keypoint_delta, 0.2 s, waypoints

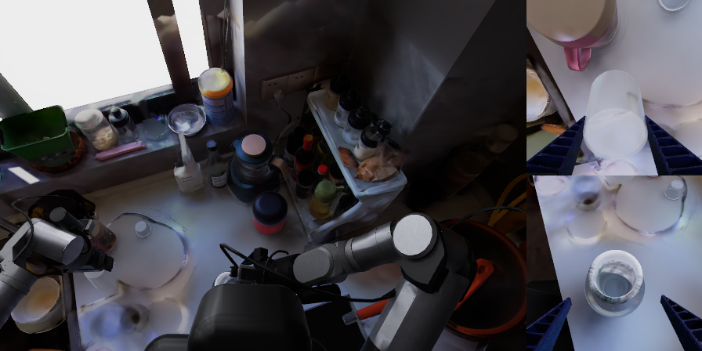R -40 1014 201, -69 72 2, 2 -1 100, 102. L -462 1062 250, -1 100 5, 100 1 5, 69. Camera 1169, 2 88 47, 100 -2 0

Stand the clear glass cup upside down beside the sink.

R480519501500500495501501504 L500513500497500499506500500
